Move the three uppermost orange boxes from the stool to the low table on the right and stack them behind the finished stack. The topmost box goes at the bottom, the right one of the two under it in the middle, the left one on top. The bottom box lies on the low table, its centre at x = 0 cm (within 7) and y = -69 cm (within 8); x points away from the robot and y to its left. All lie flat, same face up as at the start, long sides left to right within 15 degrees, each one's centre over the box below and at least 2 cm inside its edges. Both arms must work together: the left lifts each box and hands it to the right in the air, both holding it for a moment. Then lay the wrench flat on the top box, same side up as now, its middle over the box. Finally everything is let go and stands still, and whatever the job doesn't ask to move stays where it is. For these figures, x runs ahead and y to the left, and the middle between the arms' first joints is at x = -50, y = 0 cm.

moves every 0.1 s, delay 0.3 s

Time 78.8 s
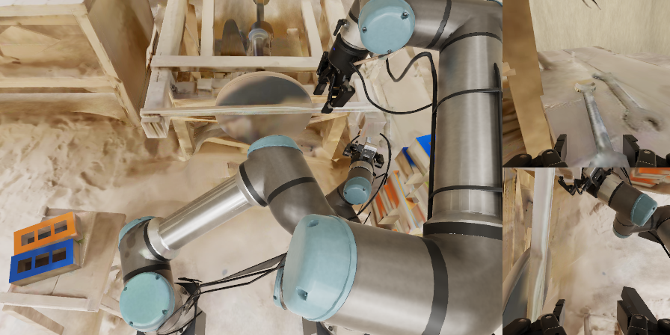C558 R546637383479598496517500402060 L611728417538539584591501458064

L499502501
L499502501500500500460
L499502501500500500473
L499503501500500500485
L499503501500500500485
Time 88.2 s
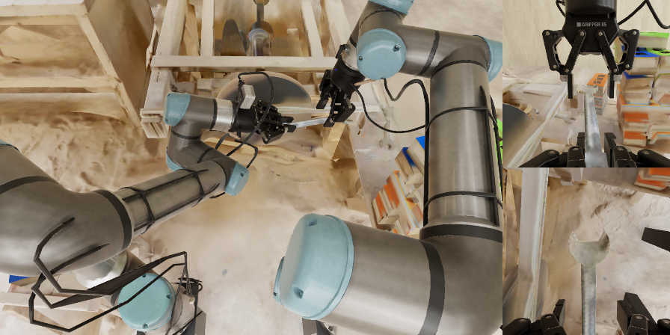C558 R550652384479598496518500402060 L529654379591537517519501402024

R500504500
hold
hold
hold
hold
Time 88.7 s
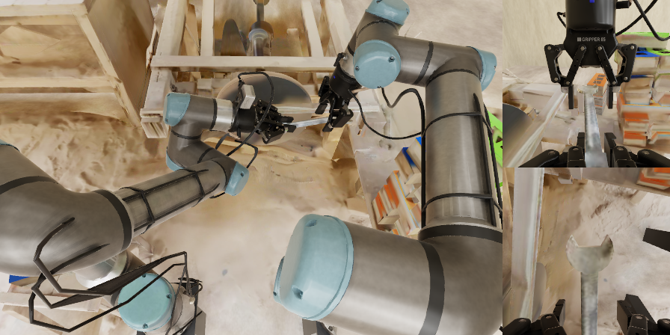C558 R550656384479598496518500402060 L529654379591537517519501402024

R500499500500500500460
R500499500500500500460
R500498500500500500460
R500498500
R500498500500500500460
R500498500500500500475
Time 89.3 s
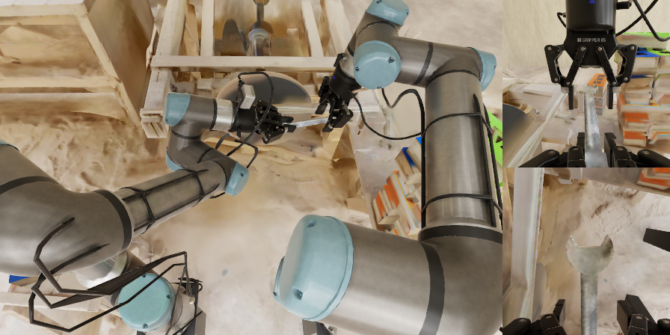C558 R551656384479598497518500402056 L529654379591537517519501402024

R500498500500500500485
R500498500500500500485
R500499500500500500485
hold
hold
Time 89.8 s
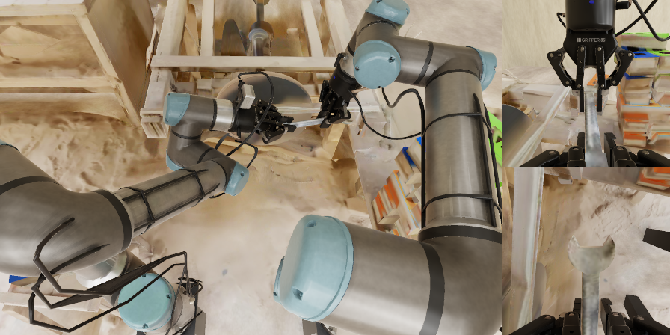C558 R551656384479598496518500402024 L529653379591537517518501402024

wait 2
L500500500499500500530
L500500500499500500530
L500500500499500500530
L500499500500500500530
L500499500500500500524
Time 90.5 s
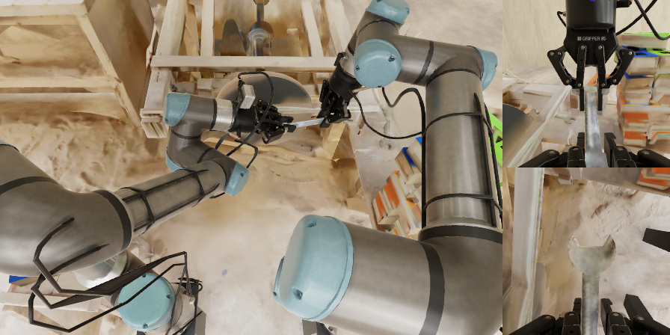C558 R551655384479598496518500402024 L529654379591537517519500402024

L500499500500500500508
hold
hold
L500498499
L500498499
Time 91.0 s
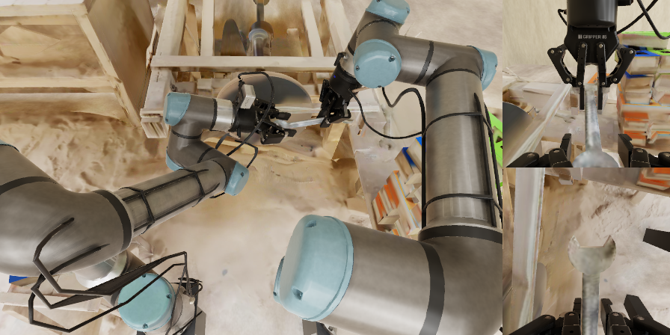C558 R551656384479598497518500402024 L529654379591538517519500402054

L500498499
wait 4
L496499499
L492499498
R501499500 L482498496
R502499500 L472498495
R508495502 L464498493
R515492504 L458498492501500500500
R530486509 L461498493
R544482513500502500490 L466498494
R561478519500503500490 L476499495
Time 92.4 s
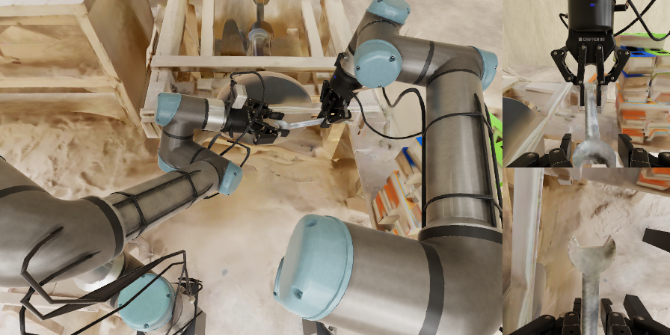C558 R551655384479598496518500402024 L522653378591537517519500402054

R574476524500504499490 L484499497
R585474528500505499490 L490500498
R591474530500506499490 L495501499
R596477531500506500490 L497501500
R598480530500507500490
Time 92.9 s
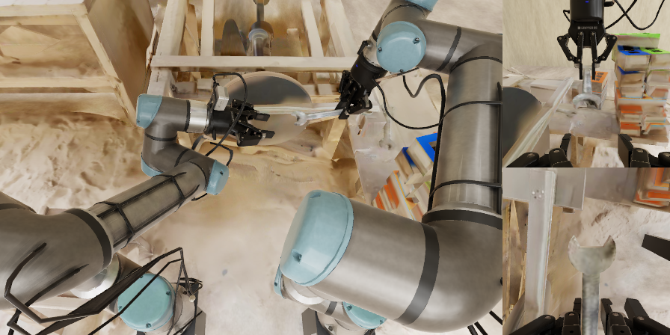C558 R567649389479598497516500401024 L514652377591537518519501402054

R600489527500507500490
R601497524500508500490
R602508521500509500490
R603516518500510500490
R603522515499510500490
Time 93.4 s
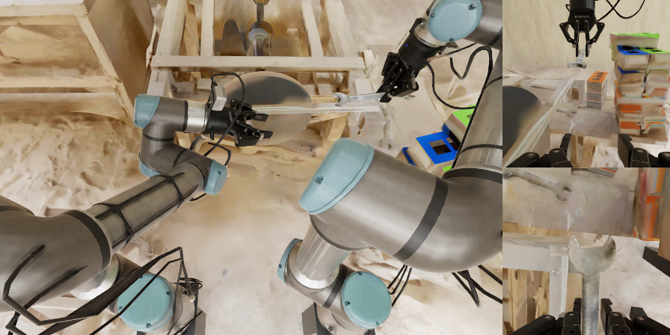C558 R596643398479598499509500400024 L514652377591537518519501402054

R604526514500511500490
R603528509500510500490
R602530506500510499490
R599530496500509499490
R596531488500509499490
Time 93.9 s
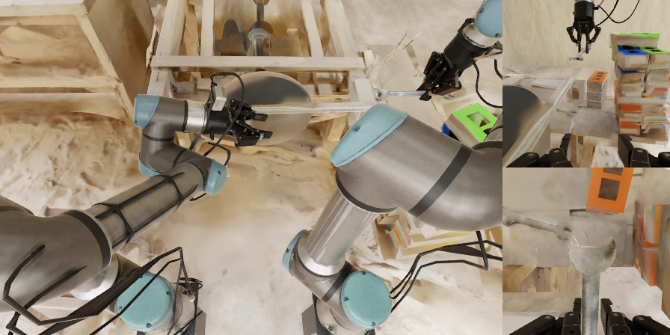C558 R627649402479598500499500400024 L513652377591537518519501402054

R592531478500508500490
R589531471500507500490
R582533468500506500490
R575536468500505500490
R560540473500504500490
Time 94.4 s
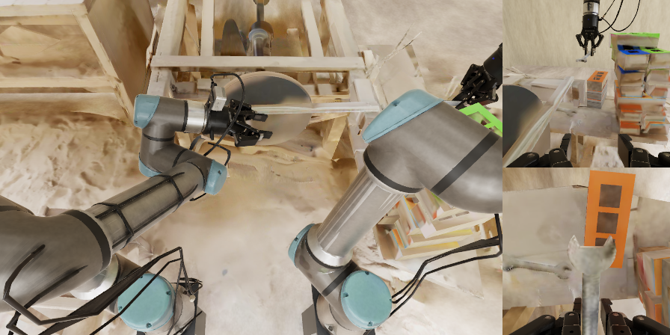C558 R655658399479598502489500401024 L513652377591537518519501402054

R546545479500503500490
R530543486
R519539491
R510529495
R505520497
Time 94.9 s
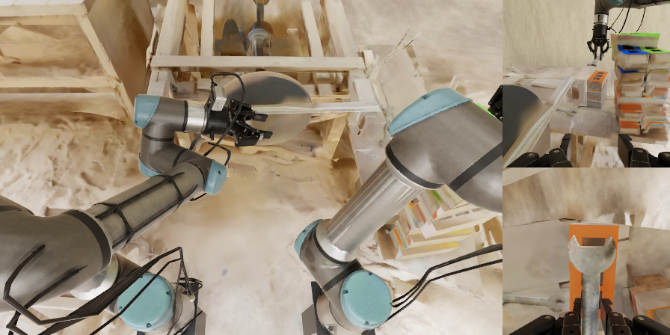C558 R674669391480598503485500401024 L513652377591537518519501402054

R503513498
R502507499
R501504500
R501503500
R501502500
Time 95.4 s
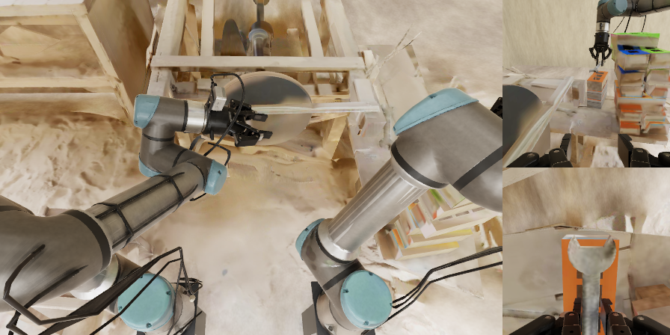C558 R676676389480598503484500401024 L513652377591537518519501402054

R501502500
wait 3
R500502500
R500503500
R500510500
R500516500
R500523500
R500528500
R500527500
